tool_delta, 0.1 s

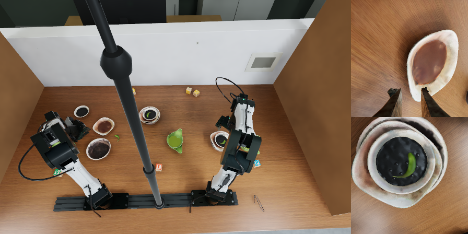R 287 851 466, 0 100 0, 80 0 -61, 100. L -470 927 524, 33 81 49, 50 -59 63, 18. Camera 995, 2 83 56, 100 -2 0

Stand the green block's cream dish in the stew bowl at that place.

R500500500500500500501 L490495517497495497499
